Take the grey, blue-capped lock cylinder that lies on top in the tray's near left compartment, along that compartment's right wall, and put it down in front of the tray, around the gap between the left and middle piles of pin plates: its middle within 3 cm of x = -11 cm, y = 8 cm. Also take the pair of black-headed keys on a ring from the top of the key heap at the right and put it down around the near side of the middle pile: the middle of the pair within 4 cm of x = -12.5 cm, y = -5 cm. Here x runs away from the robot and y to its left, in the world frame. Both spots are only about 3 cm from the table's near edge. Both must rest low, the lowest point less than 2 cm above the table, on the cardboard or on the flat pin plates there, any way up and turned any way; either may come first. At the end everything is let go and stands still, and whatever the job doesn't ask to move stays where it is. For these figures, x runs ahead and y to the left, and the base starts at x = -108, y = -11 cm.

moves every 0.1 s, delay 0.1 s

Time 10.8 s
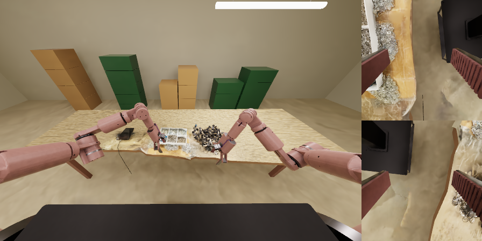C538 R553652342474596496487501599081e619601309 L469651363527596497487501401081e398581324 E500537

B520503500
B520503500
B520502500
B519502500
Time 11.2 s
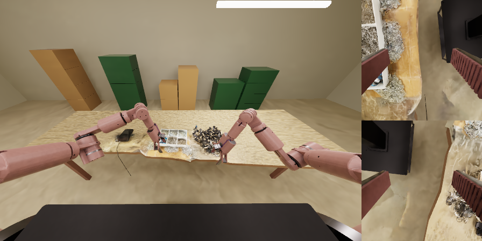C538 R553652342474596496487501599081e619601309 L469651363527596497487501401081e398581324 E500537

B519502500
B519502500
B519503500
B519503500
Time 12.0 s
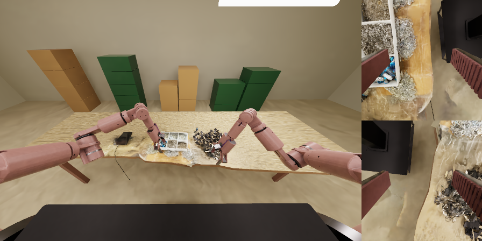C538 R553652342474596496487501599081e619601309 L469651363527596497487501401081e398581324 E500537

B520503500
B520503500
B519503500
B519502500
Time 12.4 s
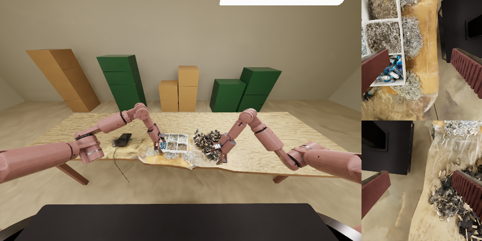C538 R553652342474596496487501599081e619601309 L469651363527596497487501401081e398581324 E500537

B519502500
B519502500
B520502500
B519503500
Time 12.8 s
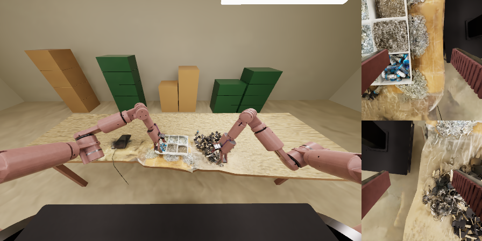C538 R553652342474596496487501599081e619601309 L469651363527596497487501401081e398581324 E500537

B519503500
B519503500
B519502500
B520502500
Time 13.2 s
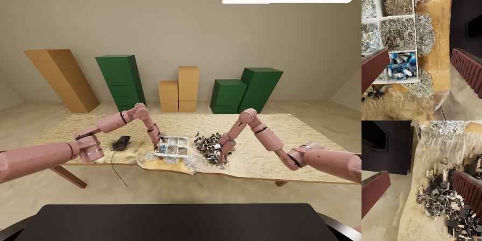C538 R553652342474596496487501599081e619601309 L469651363527596497487501401081e398581324 E500537

B520502500
B520502500
B520503500
B519503500
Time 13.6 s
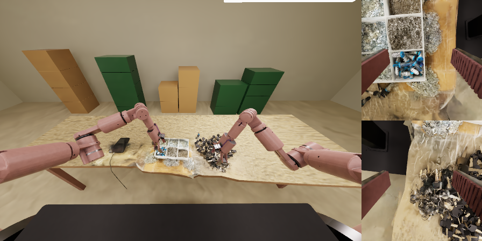C538 R553652342474596496487501599081e619601309 L469651363527596497487501401081e398581324 E500537

B519503500
B519502500
B519502500
B519502500
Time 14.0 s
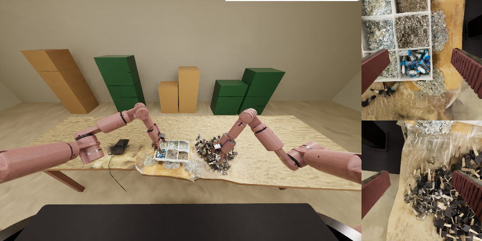C538 R553652342474596496487501599081e619601309 L469651363527596497487501401081e398581324 E500537

B519502500
B519503500
B520503500
B515502500
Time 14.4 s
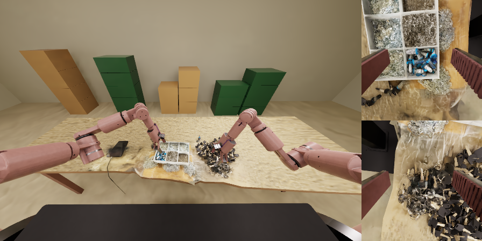C538 R553652342474596496487501599081e619601309 L469651363527596497487501401081e398581324 E500537

B510502500
B505501500
hold
hold
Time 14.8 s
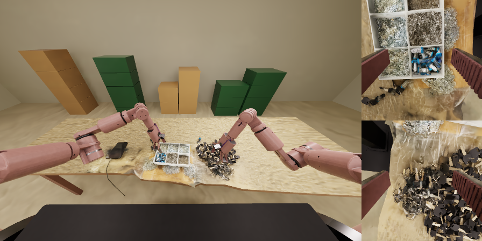C538 R553652342474596496487501599081e619601309 L469651363527596497487501401081e398581324 E500537

hold
L500501500499497500500
R500501500 L499502501498494500500
R502503500 L498504501495486499492
R503505499500499500500 L498505501493479499492
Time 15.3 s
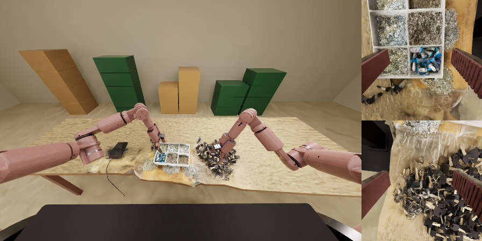C538 R553652342474596496487501599081e619601309 L468652363527596497494498400080e398582323 E500537

R503506499501498500490 L498506501492476499485
R504507499501499500490 L498507502491474498490
R506509498500499500484 L497507502491473498486
R506511497500498500490 L497507502490472498491
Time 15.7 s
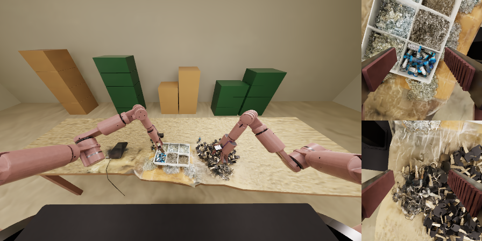C538 R555655342474597497486500599070e621602307 L467654363530595495532485406065e397585322 E500537

R507512497500498500483 L497508501490472498486
R508513498500498500488 L498507501491473498490
R507514498500498500482 L498507501491473498486
R506514497500498500489 L497507502491473498490
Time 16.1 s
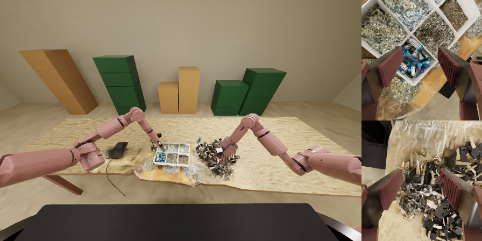C538 R558659341474596496482499598050e624604305 L466657364535593495567471431049e396590319 E500537

R505513498500498500491 L498508502491473498486
R504511499 L498508501491472498491
R502510499 L499507500491473498486
R501510499 L499507501491473498490
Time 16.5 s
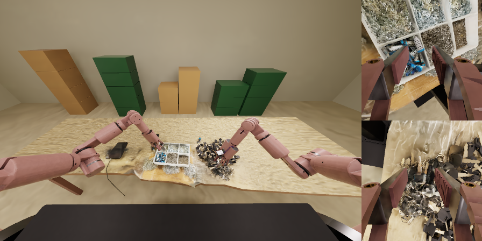C538 R559664340474596496480499598039e625605302 L465660365539592499587462469033e395596315 E500537

R501508499 L500509501492477498489
R501506499 L500511501493481499494
R500504500 L502513501496490499500
R500503500 L505514500
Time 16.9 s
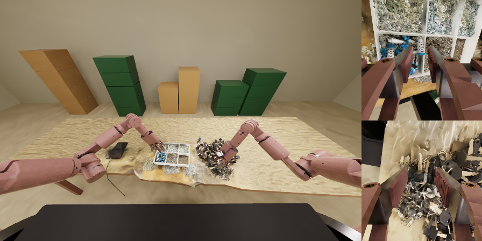C538 R560667340474596496480499598039e626606301 L465664366542591502591458502021e396601312 E500537

L503509499
L501503500
hold
hold
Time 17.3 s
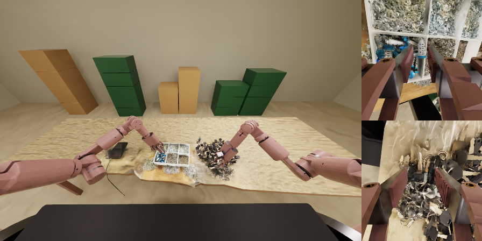C538 R560668340474596496480499598039e626606301 L466667366542591501591458504021e397602311 E500537

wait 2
R500506499 L503505500500499501500
R499513498499500500500 L507510501501498501500
R500517498 L508513500
R500517499 L506514499
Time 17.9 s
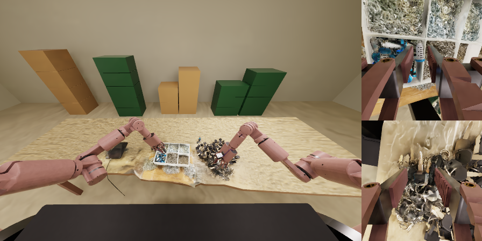C538 R560671340474596495480499598039e626607300 L468669366542591503591458504021e398602310 E500537

R500512499 L504510500
R500508499 L503506500
R500504499 L501503500
hold
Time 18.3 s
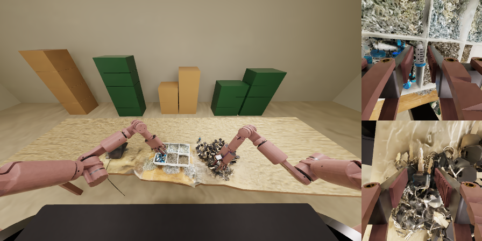C538 R560676339474596495480500598039e625609298 L469673366542591503591458505021e400603310 E500537

R500500500500500500471 L500501500500500500479
R500500500500500500471 L500500500500500500479
R500500500500500500482 L500500500500500500489
R500500500500500500488 L500500500500500500490
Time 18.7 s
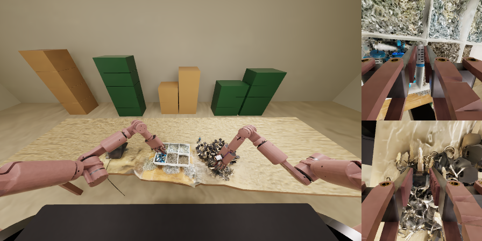C538 R560676339474596495480500598023e625609298 L469673366542591503591458505011e400603310 E500537

R500500500500500500488 L500500500500500500490
R500500500500500500488
R500495500 L498495500
R500489500 L495490500
R500479501 L491481500
R500470501 L488473500
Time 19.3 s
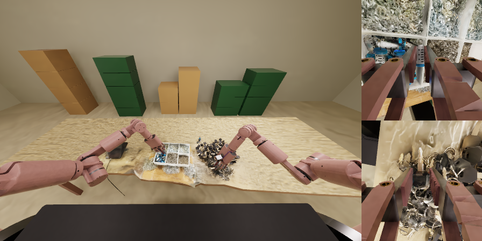C538 R560673339474596494480501598023e625608299 L468670365541591503591459504011e399603310 E500537

R500476502 L490478500
R500484502 L493486501
R500492500 L497494500
R500498501
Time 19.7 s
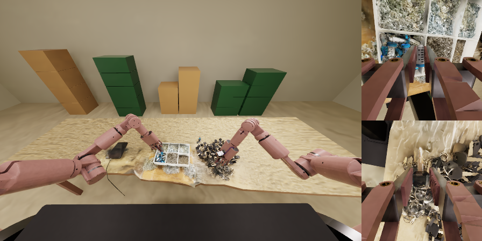C538 R560664339474596494480500598023e625605302 L464663365541591503591459504011e396602311 E500537

hold
hold
R493500499500502500490 L499500494500500502490
R487500498500504500490 L498501488500501504490
R472501496500508500490 L496502473500503509490
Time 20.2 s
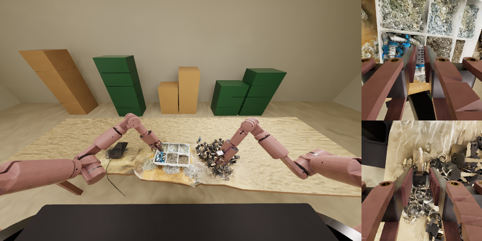C538 R558664339474596495483500598023e623606302 L464662364540592503592460505011e396602310 E500537

R459501495500512500490 L495503461500504514490
R448501493500514500490 L494504451501505517490
R442501492500515500490 L493504445501506519490
R440500491500515501490 L495512450501506517490
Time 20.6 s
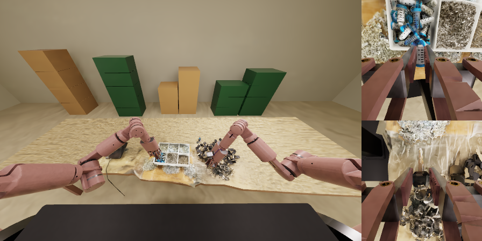C538 R541665337475597500502501600023e610609302 L460663347518598502598482500011e401606307 E500537

R440500491500516501490 L497520458501505515490
R440501491500516500490 L498530475500503508490
R440501490500515501490 L500536491
R440501490500515501490 L498527498
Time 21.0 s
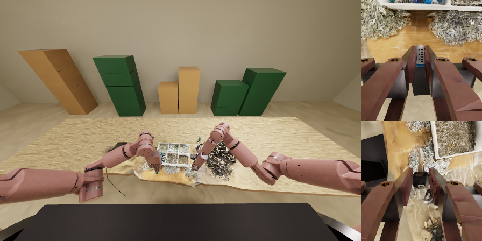C538 R516665334475597507527500596023e588610298 L460673333502600502600498494011e406610301 E500537

R441501490500516500490 L498517498
R445506491500515500490 L499510500
R449512491500514501490 L499507500
R470524493499508500490 L500504500
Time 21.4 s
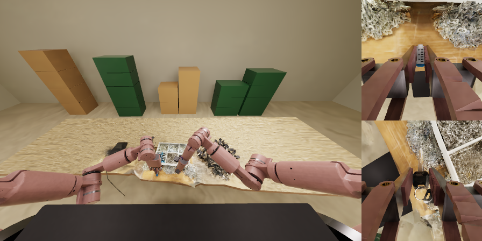C538 R492668331477597513550500587023e568605292 L460680332502600502600498494011e405613299 E500537

R488534495
R498528499 L500500500500500500516
R500517498 L500500500500500500516
R500510499 L500495500500500500514
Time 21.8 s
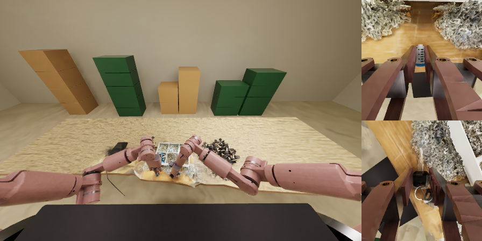C538 R487679330478597513554501584023e562604289 L459680332502600502600498494017e405613299 E500537

R500507499 L500489500
R500504500 L499478500
Re504500505 L498468500
R500501500500499500514e505500506 L489462501501500500528
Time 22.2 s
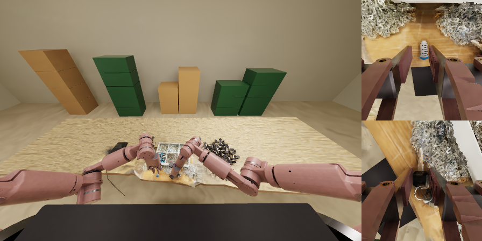C538 R487681329478597513554501584023e562604288 L458674332500600502600500494025e405612300 E500537

R501500501501499500513 L480459501500500500528
R501495500501500500511 L477464501500500500540
R500490500 L478469502501500499526
R501478500 L484479501500499499523
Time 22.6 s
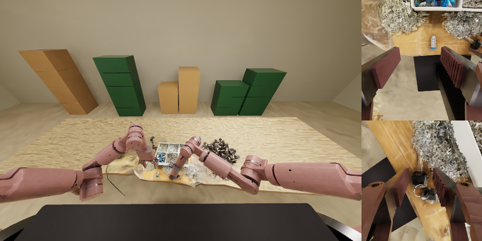C538 R487680329478597513553500585034e563604290 L450658332501600502600499493064e404609303 E500537

R503468500 L491488501500499500511
R512462501500500500523 L496495501500500500506
R521459502500500500523
R523464502500500501533 Le493496506
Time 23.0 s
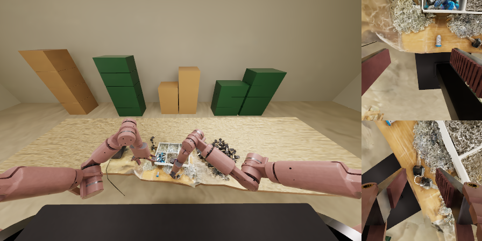C538 R491666329479597513553501585048e565603292 L447653332501600502600499494079e402608304 E500537

R522470501501500501521 Le492495506
R516480501501500500519
R509488501500500500509
R505494500500500500505
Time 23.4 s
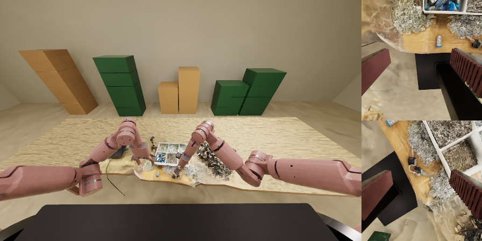C538 R498655329478597513553501585078e569604295 L446653332501600502600499495079e401607306 E500537

R501499500
hold
hold
hold
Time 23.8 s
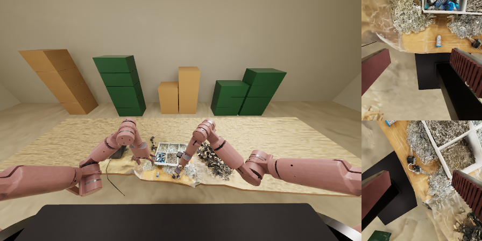C538 R499654329478597513554501584080e570604296 L446653332501600502600499494079e401607306 E500537

hold
hold
hold
hold
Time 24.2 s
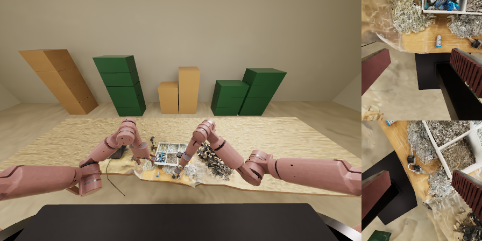C538 R499654329478597513553501585080e570604296 L446653332501600501600499494079e401607306 E500537

hold
hold
hold
hold
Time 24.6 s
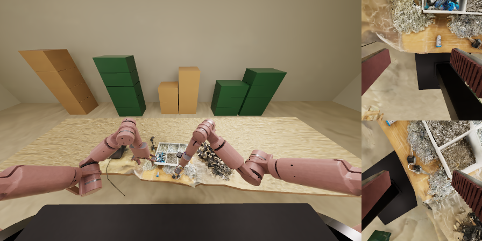C538 R499654329478597513553501585080e570604296 L446653332501600501600499494079e401607306 E500537

hold
hold
hold
hold
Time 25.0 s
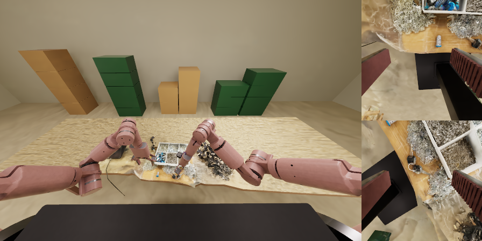C538 R499654329478597513553501585080e570604296 L446653332501600501600499494079e401607306 E500537

done
